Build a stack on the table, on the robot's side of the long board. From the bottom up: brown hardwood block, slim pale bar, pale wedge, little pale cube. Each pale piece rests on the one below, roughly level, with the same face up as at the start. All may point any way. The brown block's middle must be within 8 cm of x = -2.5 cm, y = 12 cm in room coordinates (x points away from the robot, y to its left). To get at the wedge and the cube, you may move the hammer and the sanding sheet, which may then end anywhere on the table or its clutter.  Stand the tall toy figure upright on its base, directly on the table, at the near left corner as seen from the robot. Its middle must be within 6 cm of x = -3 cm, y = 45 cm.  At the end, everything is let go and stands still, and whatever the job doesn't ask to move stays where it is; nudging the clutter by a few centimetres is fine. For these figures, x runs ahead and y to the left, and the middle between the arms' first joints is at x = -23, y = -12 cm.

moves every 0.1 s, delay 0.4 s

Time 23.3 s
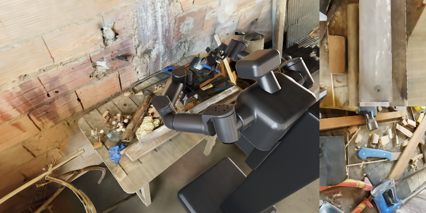C553 R582779538439576479464497593107e673726487 L554783471504600493416499446094e517718403

L501514499
L501514498
L501510498
L501507498
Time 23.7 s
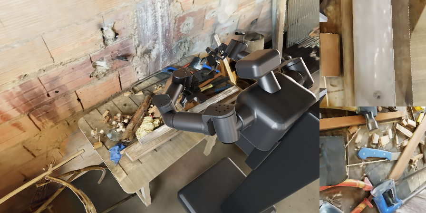C553 R582779538439576479464497593107e673726487 L554789471504600493415500448094e518717404

L501504499499500500471
L501503499499500500471
L501501499500500500479
L501501499500500500491
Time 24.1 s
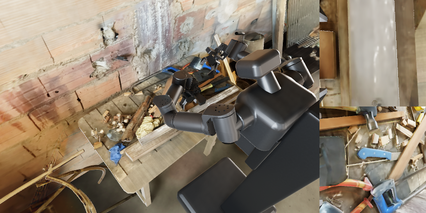C553 R582779538439576479464497593107e673726487 L554793470504600493415500448094e519718404

L500501499500500500491
L500501500500500500491
L500495500
L500489500
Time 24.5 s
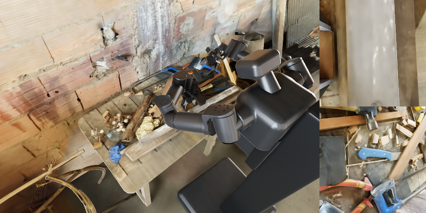C553 R582779538439576479464497593107e673726487 L554793470504600492414499448074e519718404

L500484501
L499483502
L499483501
L499484501
L500484502
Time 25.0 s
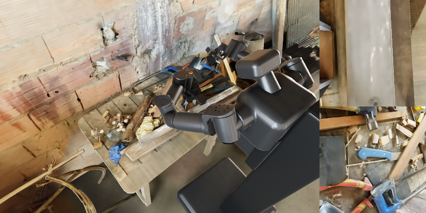C553 R582779538439576479464497593107e673726487 L555789470504600492414499448074e518717404

L500489502e494489502
L500489502e493488502
L497486500
L498484500
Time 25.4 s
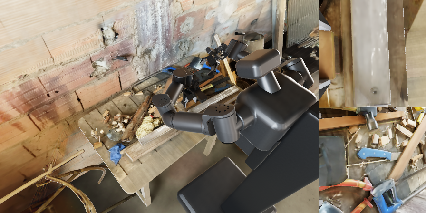C553 R582779538439576479464497593107e673726487 L554784470504600492414499448074e516715404

L499484501
L500483502
L500483502e493485502
L500483501e492482502
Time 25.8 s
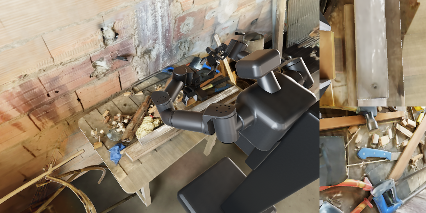C553 R582779538439576479464497593107e673726487 L554780470504600492414499448074e514712404

L497489501
L498489501
L500487500
L500484501
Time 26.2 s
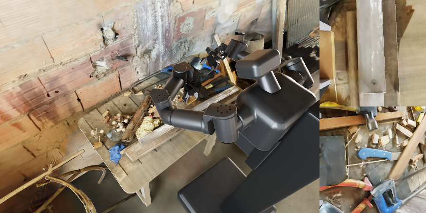C553 R582779538439576479464497593107e673726487 L555773470504600492415500448074e513709404

L499483501e494483502
L499483501e494480502
L497483502
L499484501
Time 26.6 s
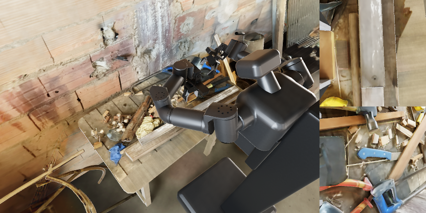C553 R582779538439576479464497593107e673726487 L555769470504600492414499448074e511705405

L499490500
L500495501e498490501
L500498501e498491501
L498498501
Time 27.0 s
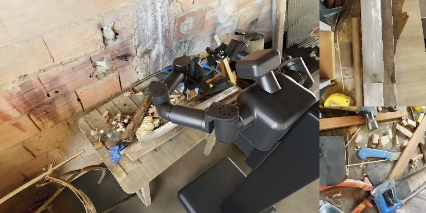C553 R582779538439576479464497593107e673726487 L554762470504600492414499448074e509699405

hold
hold
hold
L498501497e498501497
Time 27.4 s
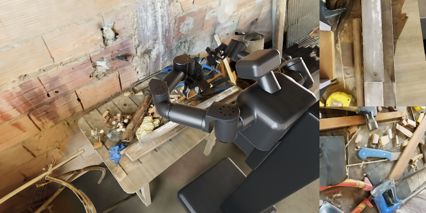C553 R582779538439576479464497593107e673726487 L554762470504600492414499448074e509698405

L492505489500498499490e493503487
L484511478500496499490e486506474
L477516467500494499490e481507462
L474519456500493498490e479508450
L472519446500493498490e480506441
L473518439499492499490e483503434
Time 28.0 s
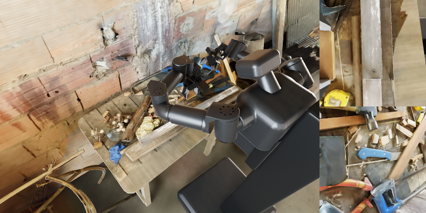C553 R582779538439576479464497593107e673726487 L551764466505600493416500446074e506699399

L477515435499492500490e488499431
L482512433499492500490e493494429
L487508433499492500490e498489431
L492504437499493501490e503485436
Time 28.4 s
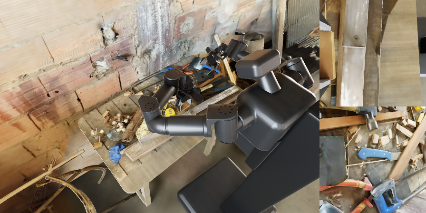C553 R582779538439576479464497593107e673726487 L540771446507600494422502438074e499700377

L496500445499494501490e506483445
L499498455499496501490e508483456
L500498466500497501490e507486467
L501498479e505491480
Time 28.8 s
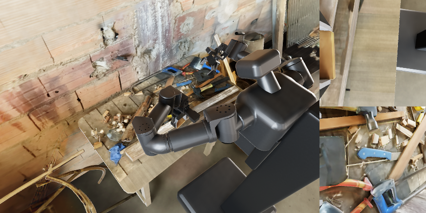C553 R582779538439576479464497593107e673726487 L534774420507600494428501430074e497697352

L501499491e502496492
hold
hold
hold
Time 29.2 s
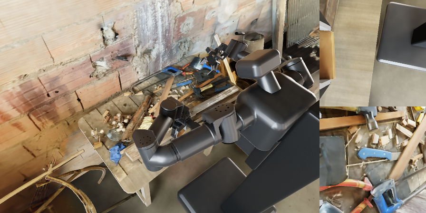C553 R582779538439576479464497593107e673726487 L534773406506600494432500427074e499692338

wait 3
L501506499
L502511497
L503514495
L503515495
L503516496
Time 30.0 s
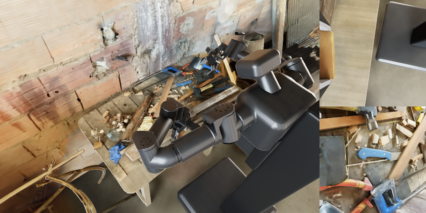C553 R582779538439576479464497593107e673726487 L534774406506600495432500427074e500691336

L503514496
L503513496
L503514495
L503515495
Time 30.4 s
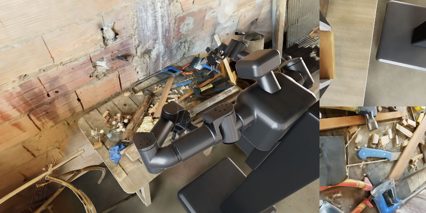C553 R582779538439576479464497593107e673726487 L535779404506600495432500427074e500693336

L503516495
L504516496
L504514496
L502513497
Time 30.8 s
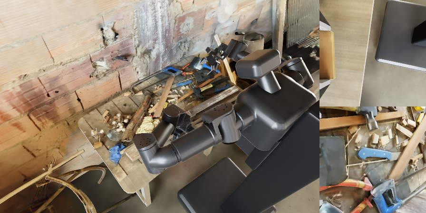C553 R582779538439576479464497593107e673726487 L536785403506600495432500427074e500694337

L501514498
L500511499
L501507499
L500503499499500500517
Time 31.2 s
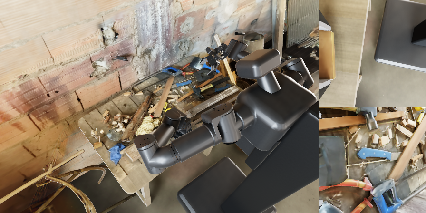C553 R582779538439576479464497593107e673726487 L537790402506600495432500427074e500696338

L500501499499499500517
L500495500499499500513
L500489500
L498485502
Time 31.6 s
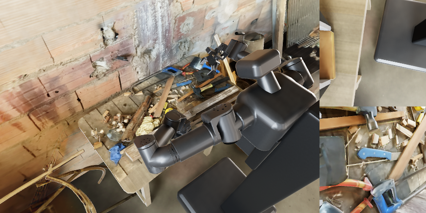C553 R582779538439576479464497593107e673726487 L537793402506600494432500427076e500698338

L498484502
L498484502
L498485502
L498485502
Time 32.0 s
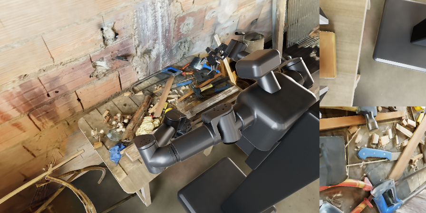C553 R582779538439576479464497593107e673726487 L537790401506600493432499426089e500697338

L498488501
L499488501501501500460
L499486501500501500460
L499484501500500500460
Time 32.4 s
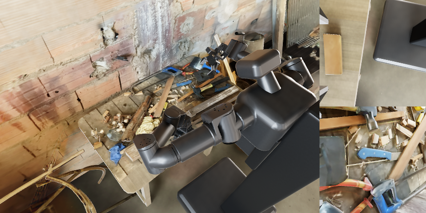C553 R582779538439576479464497593107e673726487 L537784402506600493432499426089e500694336

L499484501501500500470
L499486501501500501482
L499486501500500501492
L499485501
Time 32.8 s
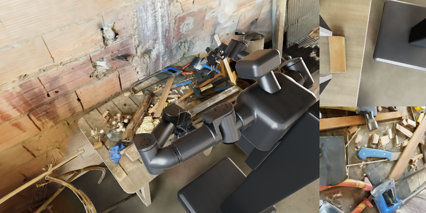C553 R582779538439576479464497593107e673726487 L537778402507600493432500427048e500692335

L498484501
L499484501
L499486501
L499492501
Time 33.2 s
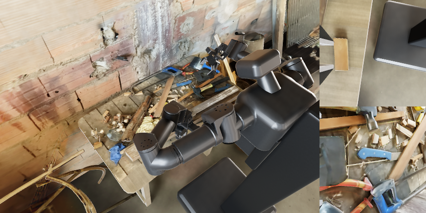C553 R582779538439576479464497593107e673726487 L537773402506600493432499426031e501690334

L499497500
hold
hold
hold
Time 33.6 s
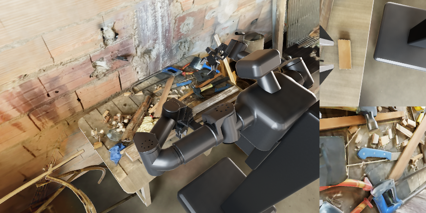C553 R582779538439576479464497593107e673726487 L537768402506600494432499426031e501688333

L498500504e499501502
L492502514501497501500e497504507
L483506528503492502500e495508514
L475509542505489503500e494513522
L469509555506486504500e493517530
L466509565507483504500e493520537
